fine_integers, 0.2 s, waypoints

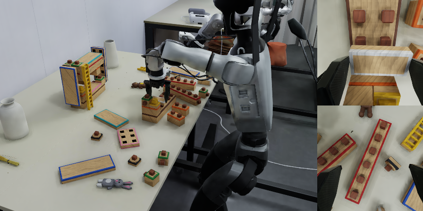R 288 -269 130, 58 24 -77, 38 -92 0, 74. L 296 10 69, -2 -6 -100, -100 7 1, 63. Camera -87 1000 638, 31 -81 -49, -93 -36 0
28774,-26944,12986,-27872,-5495,-9922,7404,29642,960,6896,21042,-22607,488,6296

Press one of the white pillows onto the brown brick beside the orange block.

28766,-26950,13000,-27854,-5515,-9935,7503,30134,1768,6370,21639,-22827,-65,2168
